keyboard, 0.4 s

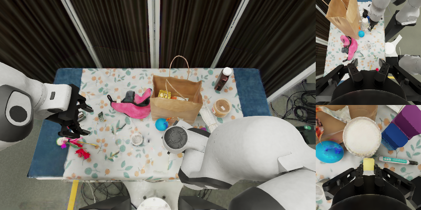R 70 857 155, 7 99 11, 83 0 -56, 29. L -245 573 186, 35 94 0, 1 0 -100, 70. Camera 883, -1 92 39, 100 1 0

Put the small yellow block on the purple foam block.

R> a4 r27 s5 k1 e1 j1 x17 L> x1
